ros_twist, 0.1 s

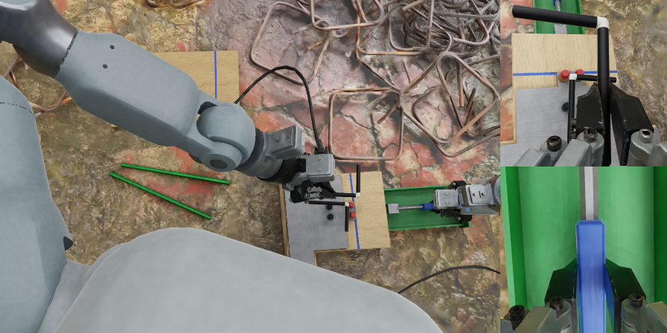R 357 -370 33, -9 23 -97, 93 37 1, 16. L 265 -95 278, 1 -70 -71, -94 -24 23, 8. Camera 108 20 1174, 18 6 -98, 31 -95 0

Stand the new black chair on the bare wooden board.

right_twist: {linear: {x: 0.000, y: 0.000, z: 0.000}, angular: {x: 0.00, y: 0.00, z: 0.00}}
right_gripper: {position: 0.000}
left_twist: {linear: {x: 0.038, y: 0.201, z: 0.015}, angular: {x: -0.16, y: -0.03, z: -0.55}}
left_gripper: {position: 0.000}
